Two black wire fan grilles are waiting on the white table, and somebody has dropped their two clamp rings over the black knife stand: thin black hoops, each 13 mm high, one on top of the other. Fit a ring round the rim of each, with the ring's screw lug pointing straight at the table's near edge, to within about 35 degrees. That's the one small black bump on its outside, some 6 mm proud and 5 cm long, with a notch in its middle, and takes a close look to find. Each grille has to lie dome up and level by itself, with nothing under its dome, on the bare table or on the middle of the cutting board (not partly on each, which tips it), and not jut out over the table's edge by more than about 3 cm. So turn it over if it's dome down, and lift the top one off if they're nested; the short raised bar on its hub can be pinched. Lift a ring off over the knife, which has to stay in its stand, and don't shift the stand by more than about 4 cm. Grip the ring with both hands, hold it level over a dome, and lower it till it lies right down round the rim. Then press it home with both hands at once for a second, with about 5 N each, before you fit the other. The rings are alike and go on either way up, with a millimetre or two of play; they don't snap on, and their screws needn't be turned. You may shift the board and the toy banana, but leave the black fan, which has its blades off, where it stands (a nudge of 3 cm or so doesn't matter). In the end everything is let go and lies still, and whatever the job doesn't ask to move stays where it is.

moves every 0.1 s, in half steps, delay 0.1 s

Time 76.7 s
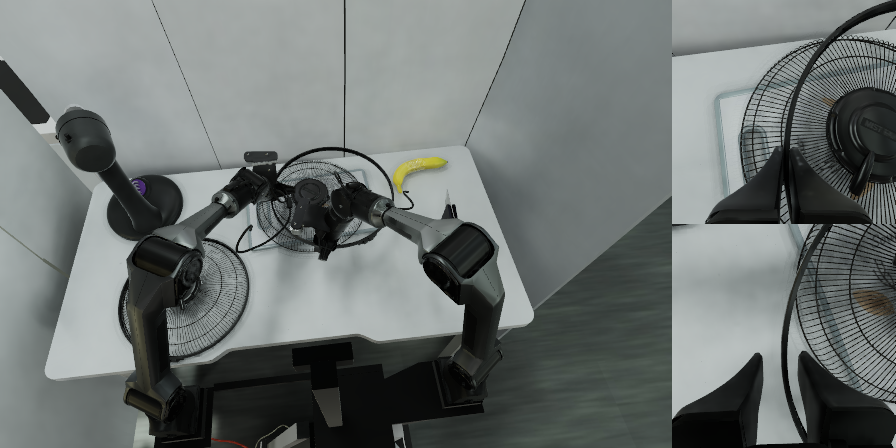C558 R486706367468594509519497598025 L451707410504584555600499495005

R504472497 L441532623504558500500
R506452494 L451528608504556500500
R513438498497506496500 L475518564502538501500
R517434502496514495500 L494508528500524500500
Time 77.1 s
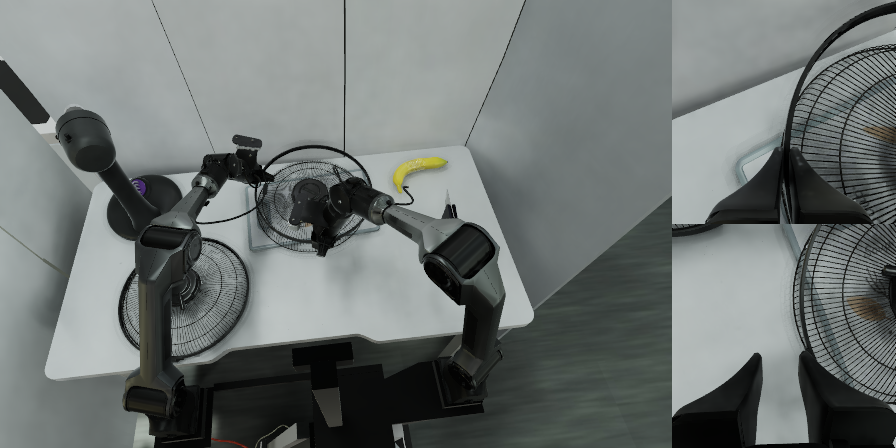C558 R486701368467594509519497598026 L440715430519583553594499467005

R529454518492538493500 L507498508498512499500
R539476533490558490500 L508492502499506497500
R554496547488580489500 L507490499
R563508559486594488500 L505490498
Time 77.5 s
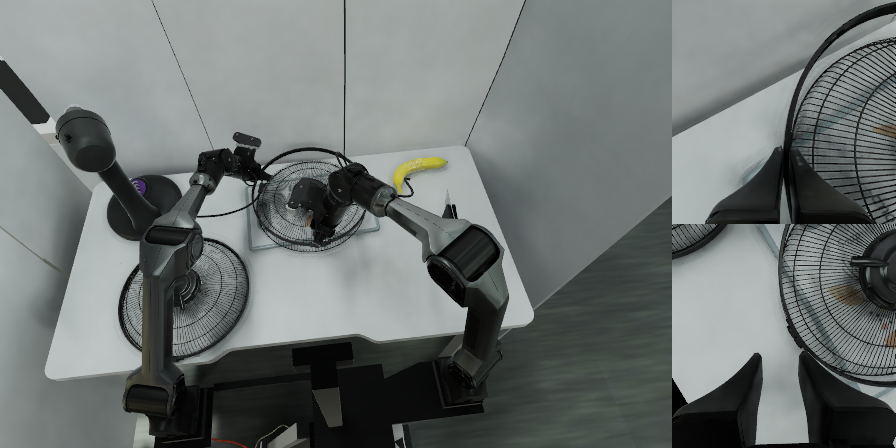C558 R489693372473595513543500590026 L439716432523583551592499460005

R570520565488602489500 L505490498
R572526564490606490500 L505490498
R572530564495606493500 L505490498
R572532564498606495500 L503492499
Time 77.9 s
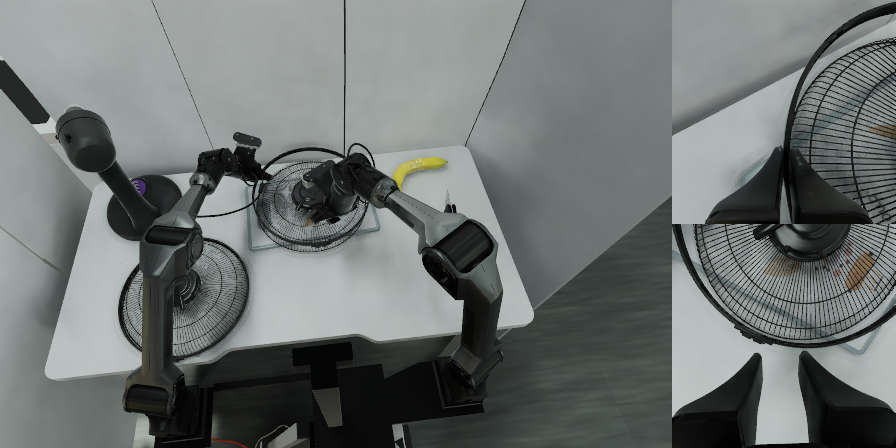C558 R497696381485597519581501558026 L440716432524583551592498460005

R575538563502606496500 L502492501
R575540563505606498500 L502492501
R571544561509602500500 L500494500
R567544561512596502500
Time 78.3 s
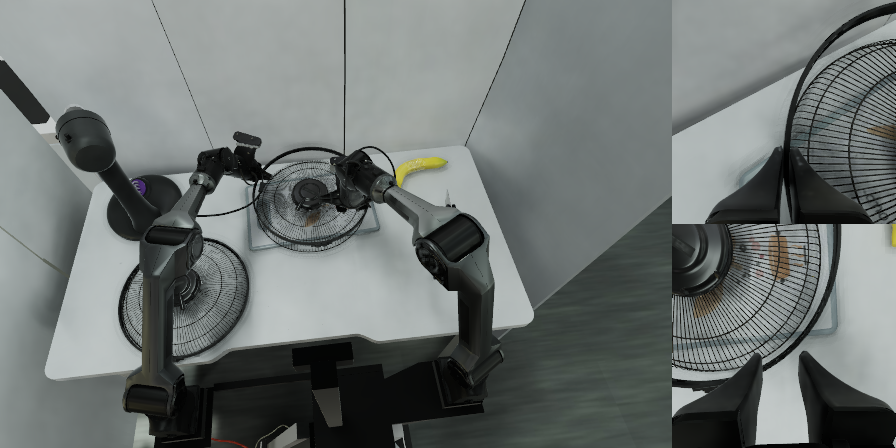C558 R507702391501597525600498503026 L440716432524583551591498460005

R554536547512576502500
R542526536511556501500
R527514521506530501500
R517506511504514500500
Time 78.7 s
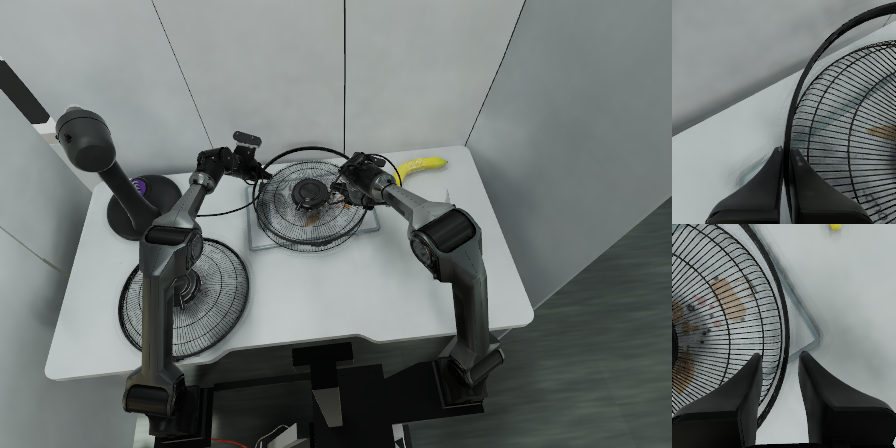C558 R514708397510596528593500464026 L440715432524583551591498460005

R512502507503506499500
R512502504
R512502502
R512502502
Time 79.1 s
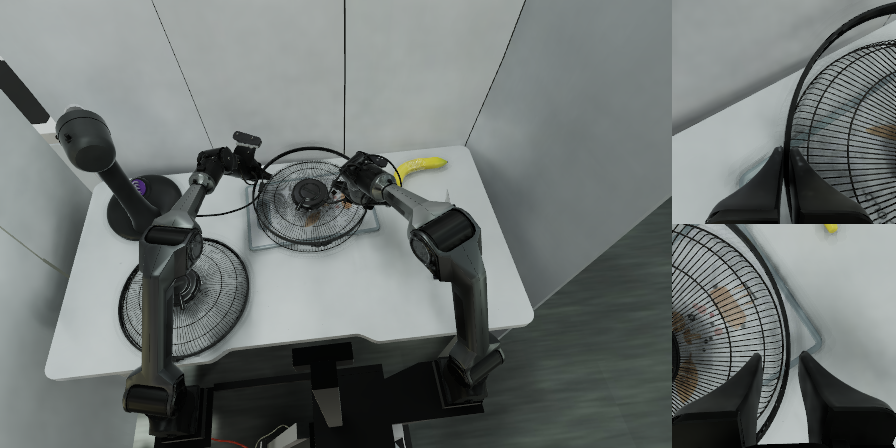C558 R514708398510595529592502461026 L440715432524583551591498460005

R511502501
R509502500
R505502498
R504502497
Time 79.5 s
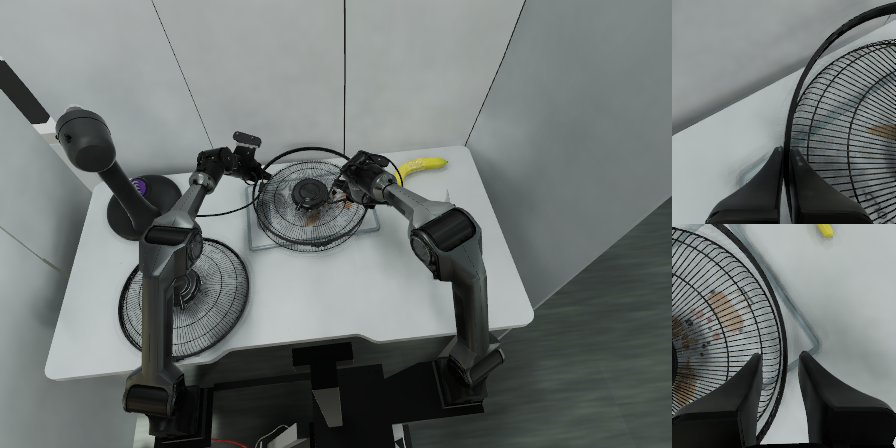C558 R516708399511595529592501460026 L440715432524583551591498460005

R502502496
hold
hold
hold
